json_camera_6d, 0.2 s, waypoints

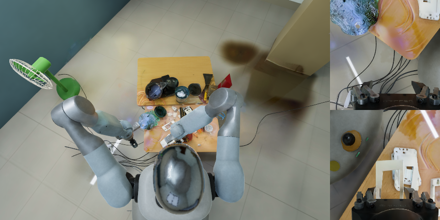R 75 233 1287, 0 40 92, -54 -77 33, 59. L -227 224 1239, 0 40 92, 59 74 -33, 82. Camera 1358, 0 -40 -92
{"right": {"position": [0.075, 0.233, 1.287], "rotation": [-0.842, 0.494, -0.217, -0.540, -0.774, 0.331], "gripper": 0.059}, "left": {"position": [-0.227, 0.224, 1.239], "rotation": [0.805, -0.544, 0.237, 0.594, 0.736, -0.326], "gripper": 0.082}}

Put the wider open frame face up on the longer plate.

{"right": {"position": [0.056, 0.230, 1.299], "rotation": [-0.838, 0.500, -0.220, -0.546, -0.770, 0.330], "gripper": 0.046}, "left": {"position": [-0.227, 0.224, 1.238], "rotation": [0.805, -0.544, 0.237, 0.594, 0.736, -0.326], "gripper": 0.082}}
